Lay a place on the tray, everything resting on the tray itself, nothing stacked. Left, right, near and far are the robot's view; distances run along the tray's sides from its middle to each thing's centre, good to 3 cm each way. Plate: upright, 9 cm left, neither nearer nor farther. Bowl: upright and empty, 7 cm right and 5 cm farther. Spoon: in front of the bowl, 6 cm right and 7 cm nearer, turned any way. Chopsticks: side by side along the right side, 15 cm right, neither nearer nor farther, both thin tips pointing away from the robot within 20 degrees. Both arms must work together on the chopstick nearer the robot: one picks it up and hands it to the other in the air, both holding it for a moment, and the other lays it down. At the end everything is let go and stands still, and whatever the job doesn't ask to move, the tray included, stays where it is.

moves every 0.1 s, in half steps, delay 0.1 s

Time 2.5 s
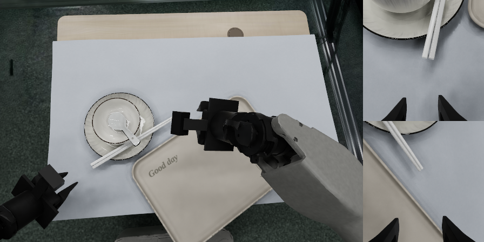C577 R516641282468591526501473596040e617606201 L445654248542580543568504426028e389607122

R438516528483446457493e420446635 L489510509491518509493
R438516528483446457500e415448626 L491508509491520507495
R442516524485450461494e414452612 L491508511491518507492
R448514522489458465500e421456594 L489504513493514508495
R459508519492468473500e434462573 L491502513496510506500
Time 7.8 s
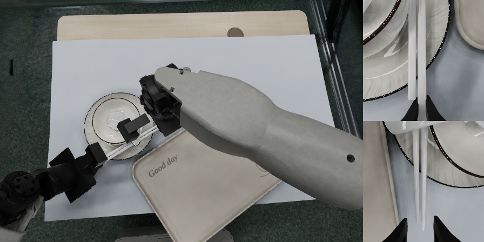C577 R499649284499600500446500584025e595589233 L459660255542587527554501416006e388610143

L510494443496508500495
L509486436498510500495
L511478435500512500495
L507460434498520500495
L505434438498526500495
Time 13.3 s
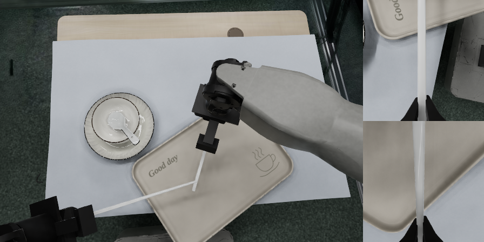C577 R532651286513599500404513524004e616574232 L462639230548587514529500404006e371590136

R549490510501462490496
R549492512501464492496
R549494510499464492496
R551498510499464490496
R549498510499464490496
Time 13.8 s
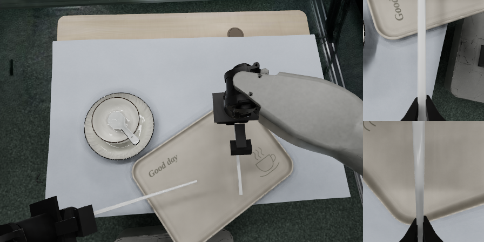C577 R545651288521598504403522490004e622570231 L462639230548587514529500404006e371590136

R540502507499464492496
R533504508501464492496
R532520506500474494496
R528530504498486496496
R526532502498492498496
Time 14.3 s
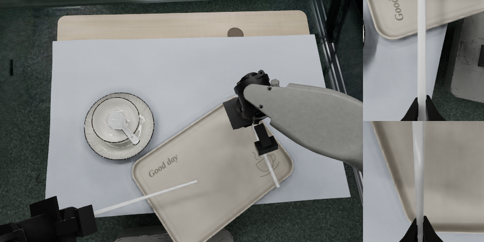C577 R552654289525596510410527466004e626569228 L462639230548587514529500404006e371590136

R518532499e501520488
R510528499
R504526496
R502518500
R498514502
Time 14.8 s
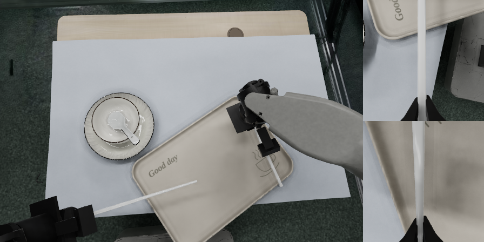C577 R556662288525596510411527465004e626572226 L462639230548587514529500404006e371590136

R498514502
R498516500
R498514500
R498508502500500500514
R498502502500500500509
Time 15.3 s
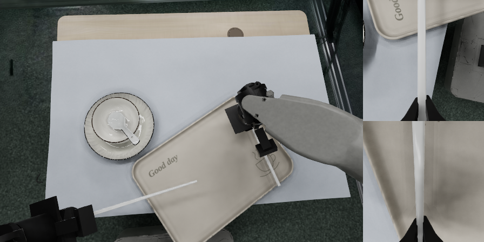C577 R555665289525596509411527464006e626573226 L462639230548587514529500404006e371590136

R498500502500500500507
hold
hold
hold
hold
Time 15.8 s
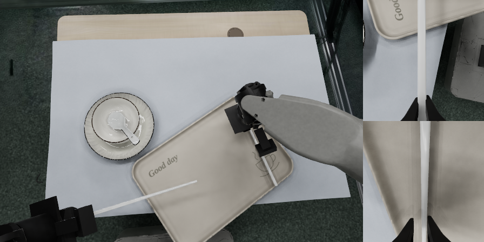C577 R555665289525596509411527464013e625573227 L462639230548587514529500404006e371591137

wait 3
R492480497502514502500 L501500514
R484460495504530504500 L502498530
R478448496504536506500 L503494542
R478444500505536508500 L503492546
R478446502505536508500 L503494544
R478452496504536506500 L503494542
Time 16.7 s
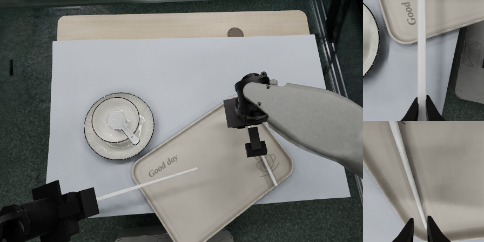C577 R550654287523597505403523494013e625572228 L462638239548587514529500404006e373594143

R476456498504538506500 L503494542
R470458498504538506500 L501494542
R464460499504536506500 L501494544
R458464497503534508500 L503494542
R454466497505536508500e484482521 L503494542
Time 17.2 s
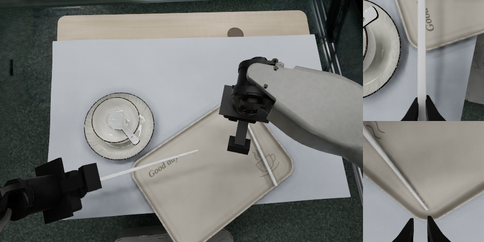C577 R543645287518598500406518528013e623571229 L462638249548587514529500404006e376597151

R456470497504536506500e484478523 L503496542
R454468505506534506505 L503496542
R447468508506536506505 L503496542
R448474502504536506505 L503494542
R446480498501536508500e474488522 L503496542
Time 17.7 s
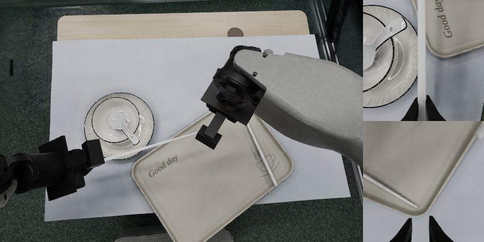C577 R532638287513599499419511558017e618570234 L463638258547587514529499404006e379599159

R448482498501536508500e476484522 L505496542
R451474506506536504500 L505496542
R447470508506536506505 L505496540
R444474504505536508505 L503496542
R452480498504534506505e477488518 L503496538
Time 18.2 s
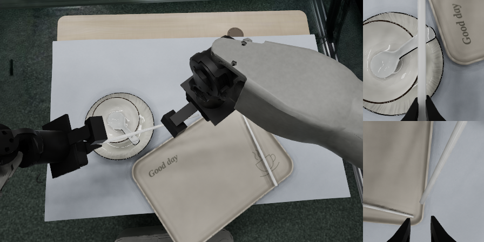C577 R519633287506600499443504582022e612569238 L463638268547587514529500404006e383601167

R460488495502528504500e481484517 L504496532
R470484502502522502500 L504496524
R479484509502512504500 L503498514
R484488505502510504500 L502500506
R486492501502512502500
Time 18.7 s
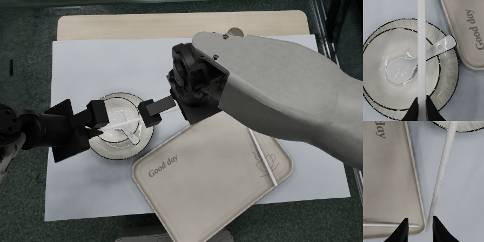C577 R512631286503600499458502591023e608568240 L464637273547587515530500404006e385601172

R484492501502512502500e493486510
R482492499500510502500e491486509
R486486503502510502500
R486488505502510502500
R488492503502508502500
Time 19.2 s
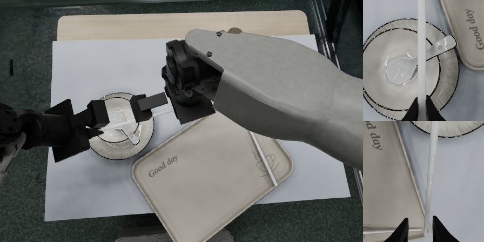C577 R509629286501600499468501595023e607567241 L464637273547587514529500404006e385601172

R492496501
hold
hold
hold
R500514502500502500500
R498524504
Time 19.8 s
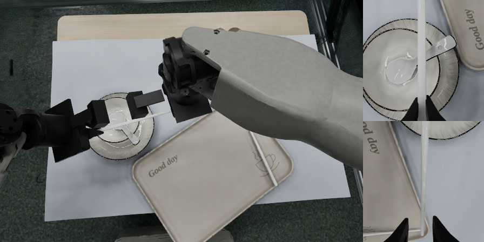C577 R508629287500600500469500595023e606568242 L464637273547587514529500404006e385601172

R498528502498504500500
R498522500
R498518500
R500516500
R500516500
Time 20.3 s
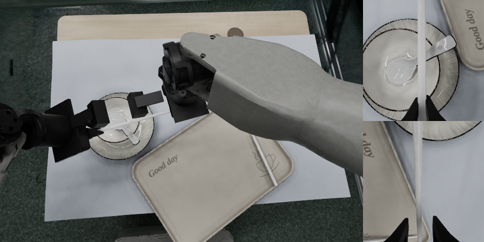C577 R507634288500600500472500596023e605570241 L464637273547587514529500404006e385601172

R500516498
R500516500
R500510500500500498476
R500504500500500498476
R498500500502498500489
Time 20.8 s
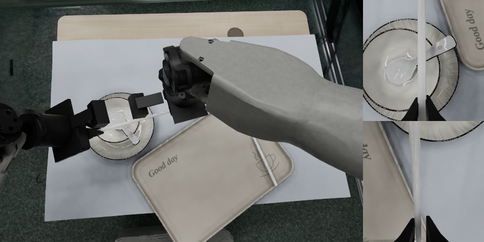C577 R507637287500600499472501596004e604572240 L464637273547587514529500404006e385601172

hold
hold
hold
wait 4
L500500498498500498517
L500500498498500498517
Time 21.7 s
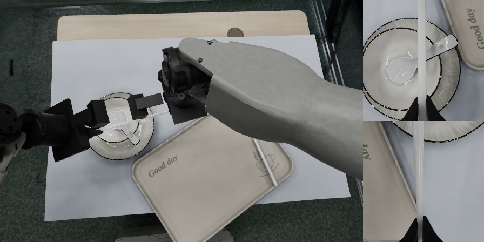C577 R507637288500600500472500596004e604572240 L464637274547587515529500404007e385601172

L500500498500500500514
hold
hold
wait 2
R529502508 L486496497
R559504514 L473492492
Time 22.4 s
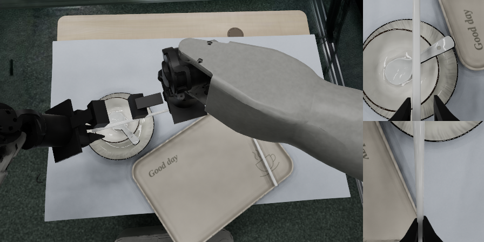C577 R508637288500600501471499596004e605571240 L464637273548587514529499404022e384601171

R579506520 L463492487
R567508515498488496496 L461496483500502502500
R545508509496472494496 L465500479502506502500
R532504504496464494496 L471500480506512504500
R530502506498462494496 L474502478506514506500
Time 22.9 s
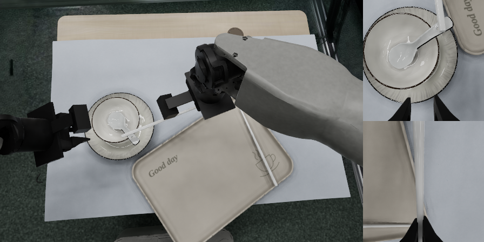C577 R521639290503600498455503589004e613569237 L456635270547587515525503403022e379597167

R535502509498464494496 L475502480508516507500
R537506509496464494496 L475504482508516507500
R536508507496464494496 L476506478507514509500
R535508509498466494496 L476506478507514509500
R536506507498466494496 L476504478508516507500
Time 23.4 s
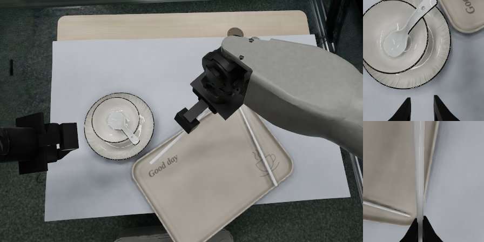C577 R528641290508600497430508571004e615565238 L451635266545588515513510401022e374592164

R536506507499464492496 L475506480508514507500
R536506507499464492496 L475506480507514509500
R534506506498464494496e513508489 L475506480507514509500
R536506507498464494496e515514485 L475504480508516507500
R536514501496464494496 L475504480508516507500
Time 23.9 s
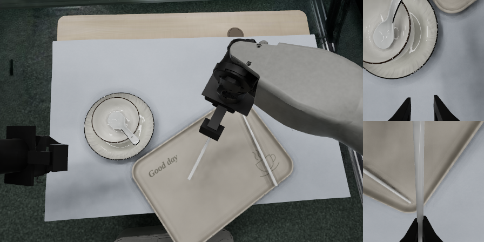C577 R537643292515599500412513545004e618564237 L446635262542590515498517402022e369587159

R536518497494464494496 L475504480509514509500
R534514498494464494496 L475504480509514509500
R532506504496464494496e515510485 L476506478508514507500
R531502508498464494496e517514483 L475506480508514507500
R532512498496464494496 L475504480507514509500
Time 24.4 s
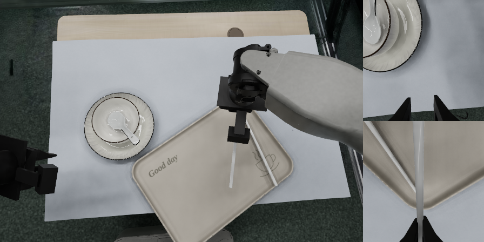C577 R545645294521598504403520510004e622565234 L440636257538591517483525405022e364579154

R535520493494464494496 L475502480507516509500
R530518496496464494496 L477502480508516507500
R528512502498464494496e515510485 L475504480508514507500
R522510504496464494496e511512485 L475506480508514507500
R520518497494464494496 L475504480508514507500
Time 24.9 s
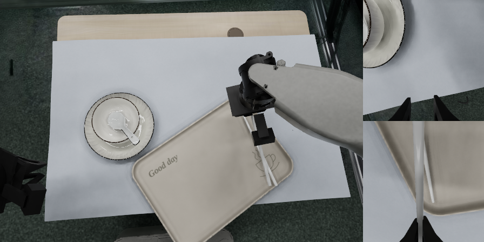C577 R552648294525597509406526476004e625566231 L435637252536592518469530410022e360572150

R522534496496476496496 L477504482508514507500
R524544496498490498496 L479502484508512507500
R523544494498494498496 L483502487506510506500
R516528495 L491502489502506504500
R506522496 L496502496
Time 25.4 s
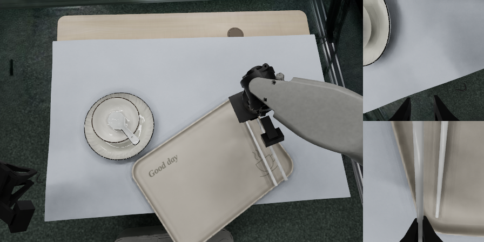C577 R556656293526596511411528464004e626569228 L431637249533592520459533415022e357566148

R502522500
R504522500
R498522496
R496518498
R498518500
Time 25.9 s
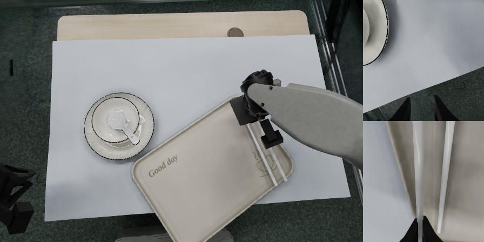C577 R558661293526596510411528464004e626571228 L431637249533592520459533415022e357565147

R498518500
R500518498
R498510498500500502514
R498504498500500502509
R500502498498500500507
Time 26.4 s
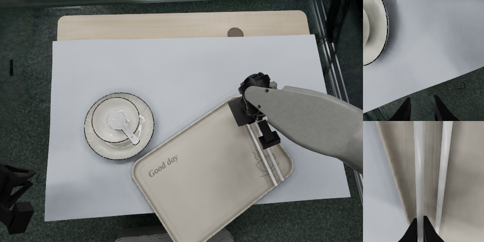C577 R557664293525596510411527464013e625572228 L431637249533592520459533415022e357565147

hold
hold
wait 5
R482458495500496504500
R463416487499494508500
R443392486499490512500
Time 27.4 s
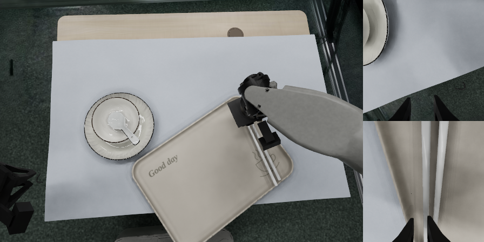C577 R554658290523597508411525462013e625570228 L431637249533592520459533415022e357565147

R438390493501490512500
R437424489501490510500
R437452483501492508500
R437468477500492506500
R457480485500494504500
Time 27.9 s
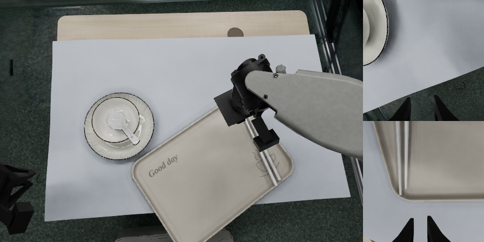C577 R541641288515598510412518456013e625564232 L431637249533592520459533415022e357565147

R451484486500496504509
R439488484500496506509
R427488481499494508505
R447492486500496506500
R447492484500496506505
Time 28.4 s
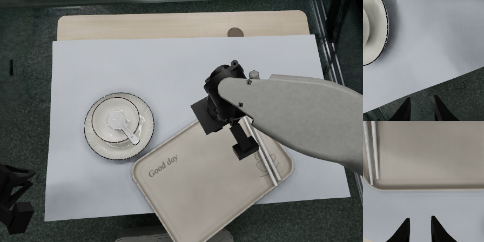C577 R526638283511599509414514451021e618565236 L431637249533592520459533415022e357565147

R439490484500496506505
R427488479500494506500
R443492484500494504500
R447492486500496506506
R441490486500496506506
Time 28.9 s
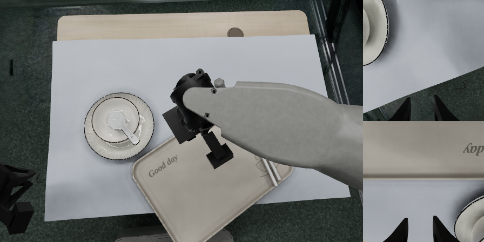C577 R513636279506599509415510448025e611566240 L431637249533592520459533415022e357565147

R429488481500494506500e456498521
R445492482500494506500
R447492486500496506506
R445498486500496504506
R433502483500496506500
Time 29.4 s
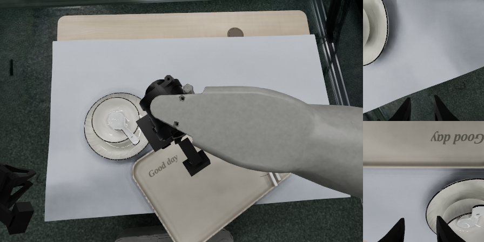C577 R500634276502600508417506445032e603567243 L431637249533592520459533415022e357565147

R443500480498496506500
R459510483498496504506
R469516490500498504506
R471520492
R473518488500498502500
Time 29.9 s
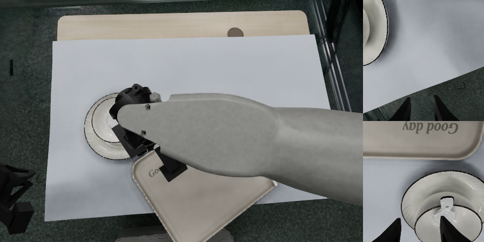C577 R488637272498600507418502443038e595570245 L431637249533592520459533415022e357565147

R477512490
R482508495500498502500
R486508497
R486510495500498502500e492496503
R486510495e492496503
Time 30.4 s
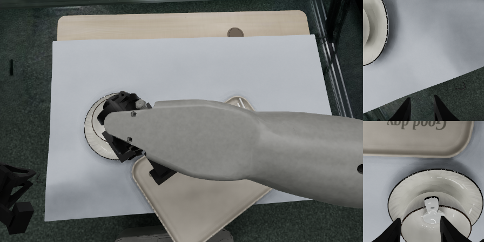C577 R484639270496600507419500441038e592571245 L431637249533592520459533415022e357565147

R486506497
R492502501
R496500502
hold
hold
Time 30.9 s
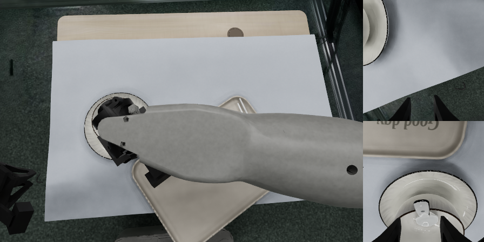C577 R482640270496600506420501440038e590572245 L431637249533592520459533415022e357565147

hold
hold
R496526504500502502500
R492554505
R496560498
R499550488
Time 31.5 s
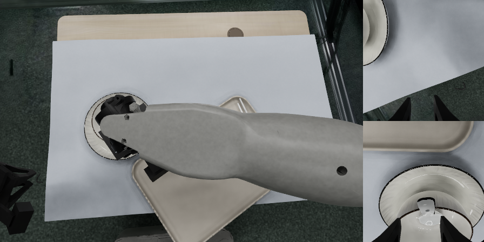C577 R481645273495600508419500442038e589574244 L431637249533592520459533415022e357565147

R499524492498500500461
R496508496498500500461
R496498500500500500476
R498498500500500500481
R498498500500500500481
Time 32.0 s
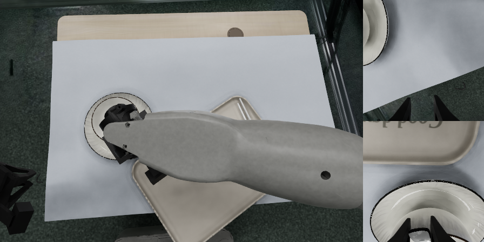C577 R481650271495600507419500442019e589575244 L431637249533592520459533415022e357565147

R498498498500500500481
R498462498
R498424498
R504392500
R518384505
R518432505
R510478505
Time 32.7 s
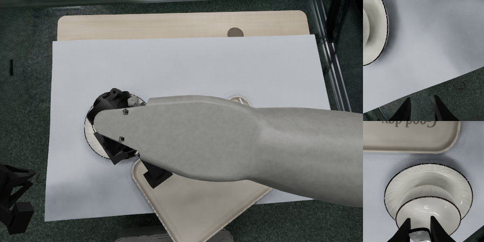C577 R483629271495600507419500442019e591568247 L431637249533592520459533415022e357565147

R504504496
R503508492
R500502496
hold
hold
